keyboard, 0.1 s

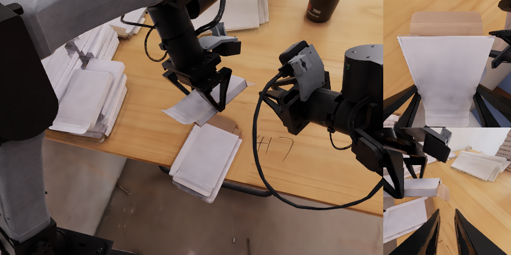R 107 437 299, -60 47 65, 74 1 67, 28. L -18 444 298, 27 90 -34, 62 -43 -66, 86. Camera 558, -9 88 46, 100 10 0

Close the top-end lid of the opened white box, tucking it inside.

R> x1 L> x3
